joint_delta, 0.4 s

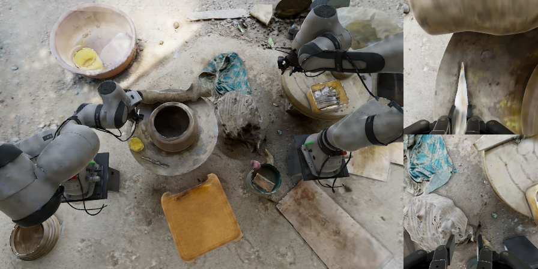R joints 33 -26 -6 -156 -3 130 47, 330 -442 529, 0 0 -100, -30 -95 0, 35. L joints 27 -39 -93 -158 -68 137 7, 214 325 374, 0 0 -100, -26 -97 0, 19. Camera -230 -1 1448, 30 -1 -95, -9 -100 -2

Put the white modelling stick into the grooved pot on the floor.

R500500500500500500500499 L350410752498643341437481
